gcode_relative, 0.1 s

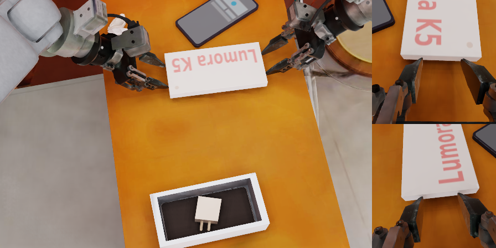R 604 -189 38, 1 68 -74, 100 -3 -1, 44. L 609 21 37, -1 -68 -74, -100 1 1, 47. Camera 105 58 925, 40 -7 -91, -16 -99 0

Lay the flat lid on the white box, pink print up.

T1 G91 G1 X-9.9 Y2.1 Z10.3 A0.0 B0.0 C0.0 S44.4
T2 G91 G1 X-9.8 Y1.8 Z10.1 A0.0 B0.0 C0.0 S47.8
